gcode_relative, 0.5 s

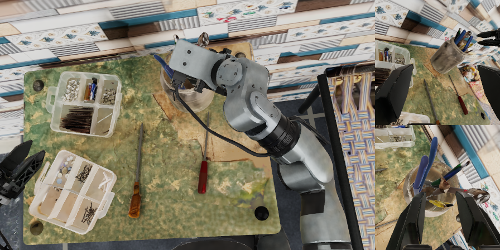R 416 26 233, 49 50 -71, 85 -47 26, 33. L 279 347 232, 76 -63 -16, -43 -67 60, 72. Camera 148 -9 848, 24 9 -97, -7 -99 -11

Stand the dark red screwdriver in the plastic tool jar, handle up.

T1 G91 G1 X-41.6 Y19.4 Z-15.5 A-12.7 B-0.3 C15.8 S43.8
T2 G91 G1 X0.0 Y0.0 Z0.0 A0.0 B0.0 C0.0 S72.1
